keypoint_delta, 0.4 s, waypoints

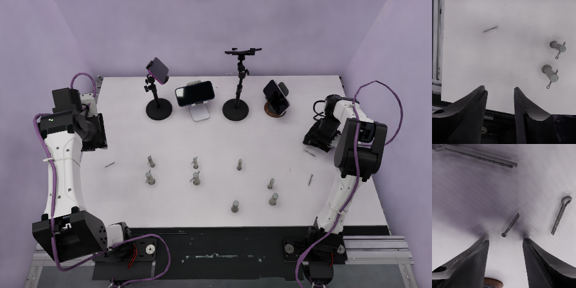R 373 944 600, 0 100 2, -65 1 -76, 38. L -360 738 447, -11 87 49, 98 0 21, 30. Camera 960, 0 85 52, 100 0 0

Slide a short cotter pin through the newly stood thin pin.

R499508494496501494503500499 L500500500504500501496500499
